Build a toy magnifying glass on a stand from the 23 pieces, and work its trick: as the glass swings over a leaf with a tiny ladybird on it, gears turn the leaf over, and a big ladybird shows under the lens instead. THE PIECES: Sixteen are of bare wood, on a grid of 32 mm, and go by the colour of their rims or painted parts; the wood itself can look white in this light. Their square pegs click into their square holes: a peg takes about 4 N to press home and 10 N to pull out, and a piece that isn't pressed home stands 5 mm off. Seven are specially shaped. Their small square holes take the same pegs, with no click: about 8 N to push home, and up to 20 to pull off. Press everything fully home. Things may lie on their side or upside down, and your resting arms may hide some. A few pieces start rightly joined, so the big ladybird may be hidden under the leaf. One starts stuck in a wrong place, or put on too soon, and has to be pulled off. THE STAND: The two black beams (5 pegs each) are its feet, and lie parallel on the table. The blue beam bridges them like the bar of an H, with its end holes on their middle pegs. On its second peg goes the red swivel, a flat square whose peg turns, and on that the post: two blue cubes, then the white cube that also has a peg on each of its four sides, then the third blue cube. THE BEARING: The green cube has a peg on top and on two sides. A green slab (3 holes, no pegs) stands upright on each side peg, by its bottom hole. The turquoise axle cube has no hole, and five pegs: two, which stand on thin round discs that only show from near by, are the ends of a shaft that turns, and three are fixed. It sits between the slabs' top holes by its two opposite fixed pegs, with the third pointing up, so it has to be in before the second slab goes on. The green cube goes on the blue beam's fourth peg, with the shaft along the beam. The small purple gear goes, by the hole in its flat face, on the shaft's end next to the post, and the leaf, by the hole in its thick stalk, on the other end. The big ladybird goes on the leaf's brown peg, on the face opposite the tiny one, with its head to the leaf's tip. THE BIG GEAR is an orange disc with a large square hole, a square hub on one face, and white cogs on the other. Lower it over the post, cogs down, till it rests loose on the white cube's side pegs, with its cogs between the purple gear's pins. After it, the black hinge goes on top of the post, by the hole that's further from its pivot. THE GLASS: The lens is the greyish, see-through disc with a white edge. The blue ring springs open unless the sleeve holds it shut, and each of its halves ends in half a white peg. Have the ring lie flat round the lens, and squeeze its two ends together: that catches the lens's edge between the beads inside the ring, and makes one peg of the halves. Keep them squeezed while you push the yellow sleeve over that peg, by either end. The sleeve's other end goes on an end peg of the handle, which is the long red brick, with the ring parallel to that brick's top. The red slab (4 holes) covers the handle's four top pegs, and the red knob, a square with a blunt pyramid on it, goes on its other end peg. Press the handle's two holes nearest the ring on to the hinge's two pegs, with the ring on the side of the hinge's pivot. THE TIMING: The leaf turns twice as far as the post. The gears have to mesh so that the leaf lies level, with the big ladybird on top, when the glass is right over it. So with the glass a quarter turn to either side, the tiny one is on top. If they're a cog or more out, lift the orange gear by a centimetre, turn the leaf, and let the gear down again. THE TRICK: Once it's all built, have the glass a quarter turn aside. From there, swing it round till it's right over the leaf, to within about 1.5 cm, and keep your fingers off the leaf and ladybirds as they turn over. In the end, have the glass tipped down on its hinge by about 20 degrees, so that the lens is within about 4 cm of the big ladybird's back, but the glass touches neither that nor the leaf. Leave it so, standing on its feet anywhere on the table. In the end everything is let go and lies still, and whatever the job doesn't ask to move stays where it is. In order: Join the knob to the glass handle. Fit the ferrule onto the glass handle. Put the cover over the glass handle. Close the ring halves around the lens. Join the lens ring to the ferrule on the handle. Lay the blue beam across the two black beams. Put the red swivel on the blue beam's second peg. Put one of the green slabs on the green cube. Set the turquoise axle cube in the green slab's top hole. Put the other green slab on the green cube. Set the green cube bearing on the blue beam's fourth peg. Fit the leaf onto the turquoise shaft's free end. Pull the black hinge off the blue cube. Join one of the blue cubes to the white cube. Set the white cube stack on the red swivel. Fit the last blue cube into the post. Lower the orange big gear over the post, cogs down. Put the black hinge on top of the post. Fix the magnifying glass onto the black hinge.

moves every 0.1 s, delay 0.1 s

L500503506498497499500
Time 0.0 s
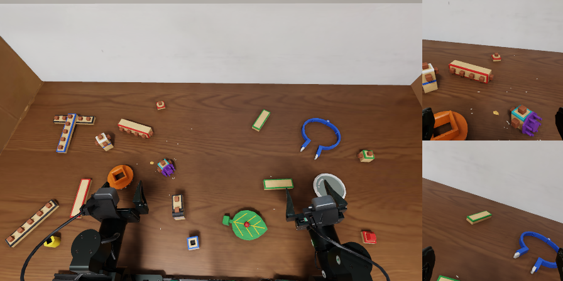C561 R559645295488506599596476513091 L440649299502513599600491500090

L500506512496494498500
R507501497496501500493 L498510523493488496490
R513502494493502501493 L493511529491481495490
R522501489489504502483 L489514535489474493490
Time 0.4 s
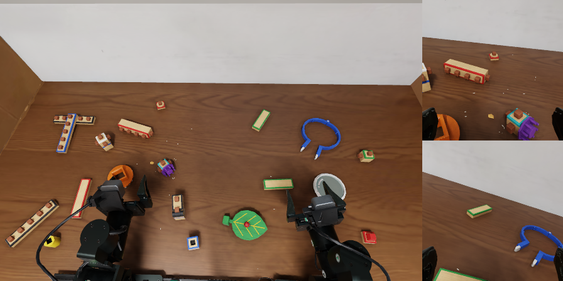C561 R561649294490512599596477513086 L442651304500518598599489502083

R525494485487503502486 L486505541491470492495
R528494482484501502487 L485497546495467492500
R527497482481498502493 L486496546496466491500
R525499483480495501500 L488495546498467491500
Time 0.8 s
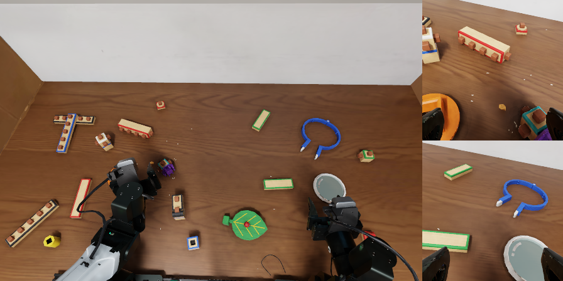C561 R575656288503537593599488502067 L442662317478539589596491528076

R526498485482493499500 L489495547499467491500
R531498487483494496500 L490497547499468491500
R537500487482495494500 L491497547499468491500
R542502487480496493500 L493496549501468491500
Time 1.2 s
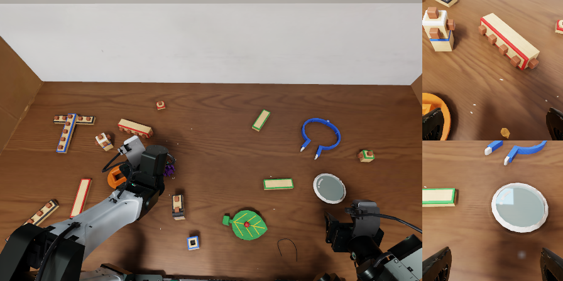C561 R584662280500564577600501499066 L440667330455554571582495556076

R547506485477498493500 L495497551502468491500
R551510482475500493500 L494499551503468491500
R553512479473502494500 L493501552503468491500
R553513478472503494500 L494502551504470492500
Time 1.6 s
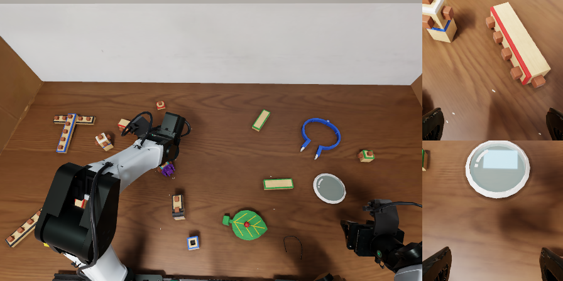C561 R596667274497582557600505498066 L440671343440565547563502578076

R552514477472504495500 L495504550504471493500
R546514482477503495500 L493507542505477494500
R539516486482503495500 L490511535507482495500
R525515493489501495500 L488510522506489496500
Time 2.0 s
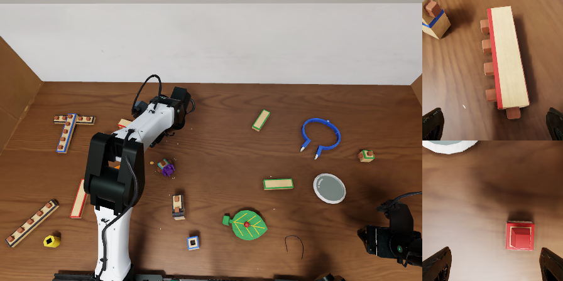C561 R609674268497595532600506492066 L439674356434570527541504591076

R517513499494500495500 L488508514506493498500
R511506502498500496500 L492504509504496499500
R505504501 L496502508503498500500
R502503501 L497502507503498500500
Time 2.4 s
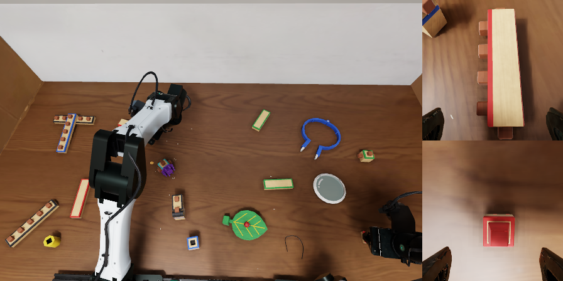C561 R613677267501597526600501491066 L436677359434571524535501594076

R501503501 L498502508503498500500
R501503501 L498502508503498500500
R501503501 L497501508503499500500
R501503501 L497501508503499500500
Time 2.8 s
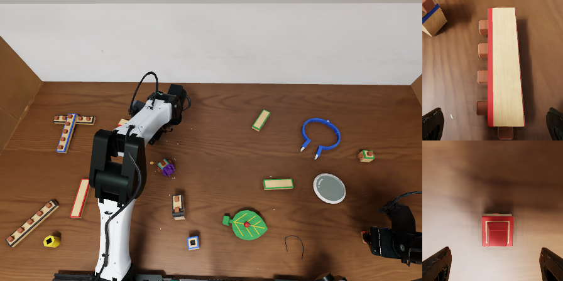C561 R614678267502597526600501491066 L437677359434571524534501594076

R501503501 L497500507503499500500
R501503501 L497500506
R500502501 L497500506
L497500506
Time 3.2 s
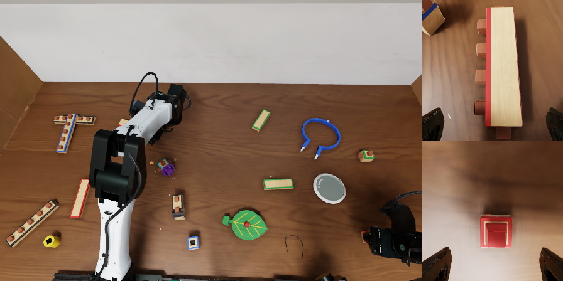C561 R614678267502597526600501491066 L437677359434571524534500594076

L497500506
L497500506
L497500505
L497500506
L497500505
L497500505
L497500505
L492508505500499501500
L488516504
L489515503
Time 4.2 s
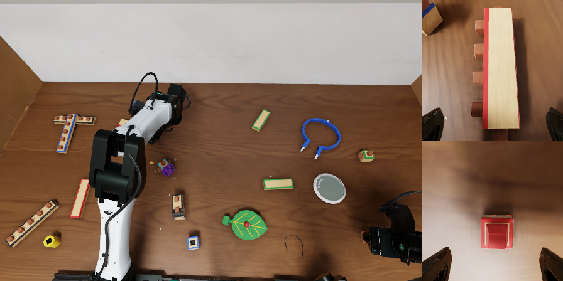C561 R614678267501597525600501491066 L436678360434571525534498594076

L487516500497500502493
L487517499496500502493
L486519498496500502500
L487519497495501502500
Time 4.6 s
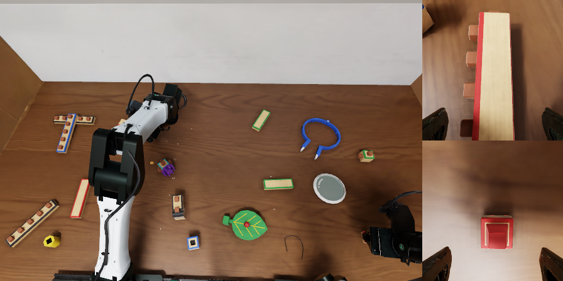C561 R614678267501597525600501491066 L433680363434571526532496595070

L489516497495501502500
L491516496495501502500
L492515497496501502500
L491512497497501502500
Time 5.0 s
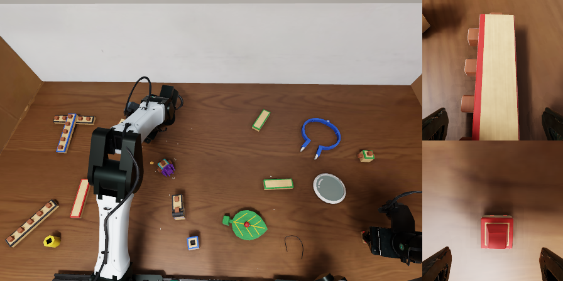C561 R614678267501597525600501491065 L430683363434571525532496595070

L490510497497501501500
L491509496496501502500
L493508496496501501500
L496508495496501501500
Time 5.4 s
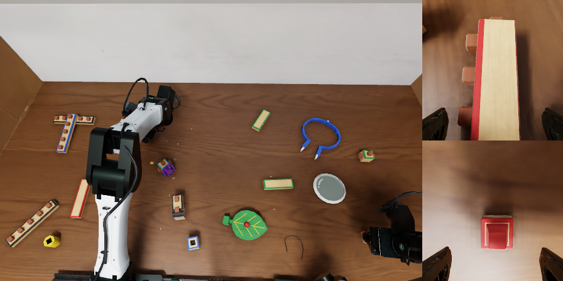C561 R614678267501597525600501491065 L428684364434570525532496595070

L498507496497501501500
L498508496497501501500
L498508496497501501500
L498508495497501501500
L498508495496501501500
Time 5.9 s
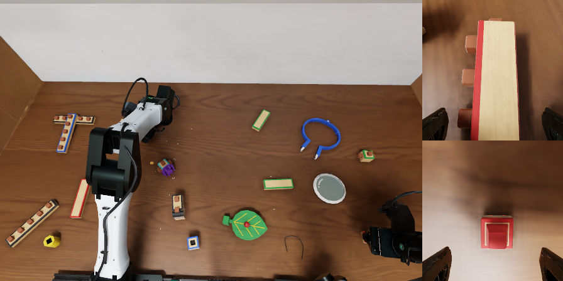C561 R614678267501597525600501491065 L428684364434570526532496595070

L498507495496501501500
L498507495496501501500
L498507495497501501500
L498507495497501501500
L498507495496501501500
L498506496497501501500
